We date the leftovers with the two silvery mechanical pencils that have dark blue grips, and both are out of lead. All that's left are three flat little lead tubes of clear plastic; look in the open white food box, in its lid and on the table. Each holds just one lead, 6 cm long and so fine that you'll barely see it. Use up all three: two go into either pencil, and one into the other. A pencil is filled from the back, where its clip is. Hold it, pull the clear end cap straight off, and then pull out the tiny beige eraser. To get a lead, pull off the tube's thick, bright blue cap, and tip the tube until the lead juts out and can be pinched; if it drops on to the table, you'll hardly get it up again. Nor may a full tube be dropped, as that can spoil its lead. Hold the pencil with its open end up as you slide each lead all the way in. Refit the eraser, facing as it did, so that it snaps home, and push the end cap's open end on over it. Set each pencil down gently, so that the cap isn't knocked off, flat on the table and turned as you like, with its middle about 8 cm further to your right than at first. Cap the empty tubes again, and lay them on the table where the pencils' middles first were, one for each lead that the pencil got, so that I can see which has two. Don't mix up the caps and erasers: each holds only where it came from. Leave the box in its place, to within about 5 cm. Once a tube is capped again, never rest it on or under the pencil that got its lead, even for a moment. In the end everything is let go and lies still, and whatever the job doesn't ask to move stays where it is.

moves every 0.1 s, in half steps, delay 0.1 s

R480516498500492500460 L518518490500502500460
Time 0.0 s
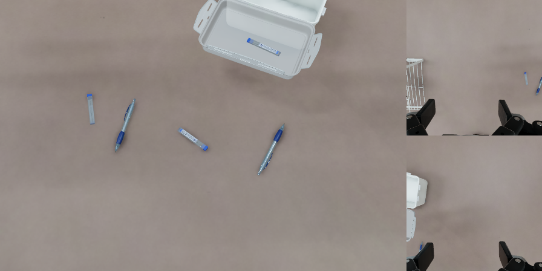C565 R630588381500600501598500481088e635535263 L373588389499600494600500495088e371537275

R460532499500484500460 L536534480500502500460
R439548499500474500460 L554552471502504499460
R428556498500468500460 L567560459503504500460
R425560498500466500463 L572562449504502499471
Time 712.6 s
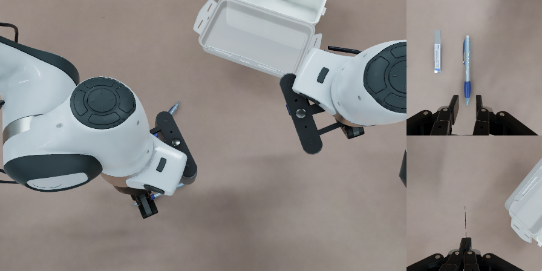C565 R566662339512589543466463586001e630533250 L478689304500600500543499410028e397542277

hold
hold
hold
hold
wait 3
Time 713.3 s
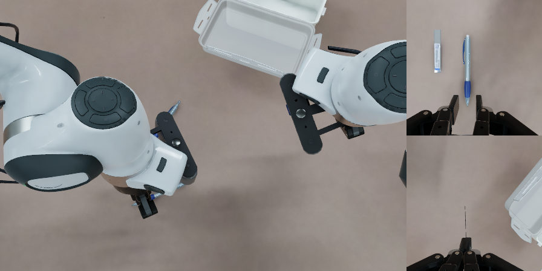C565 R566662339512589544466463586001e630533250 L478689304500600500543500410028e397543277

L514506507
L528514515
L541520521
L545524520
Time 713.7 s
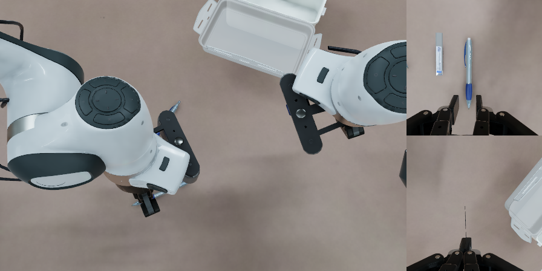C565 R566662339512589544466463586001e630533250 L479690305500600501543501410028e398543279

L541526515497502500500
L532520510
L521520506
L512518505
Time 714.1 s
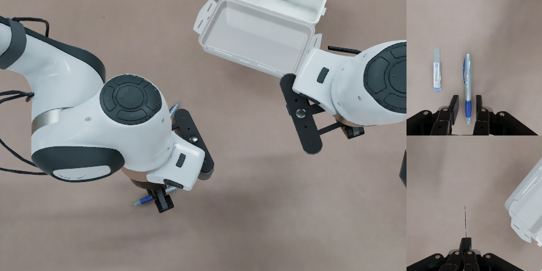C565 R566662339512589544466463586001e630533250 L484693307500600500542500409028e402547283

L507518502
L504512502
L506510500
L506510500
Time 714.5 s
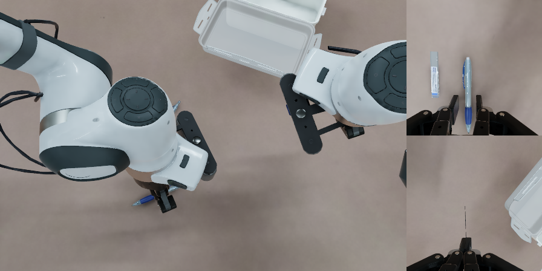C565 R566662339512589544466463586001e630533250 L485696308499600500542500409028e403549285

L506508500
L507508499
L507506499
L507506499
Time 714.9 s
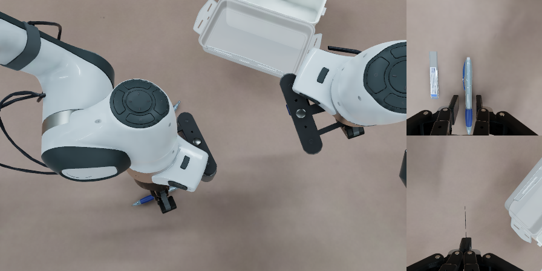C565 R566662339512589544466463586001e630533250 L485697308498600500542500409028e404550286

L507504499
L507502499
L509500498
L509498498
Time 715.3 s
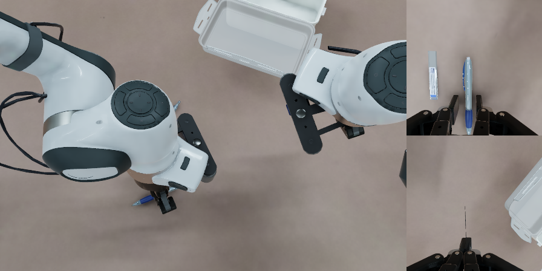C565 R566662339512589544466463586001e630533250 L485698308498600500542500409028e404551286

L507498499
L504500499
hold
hold
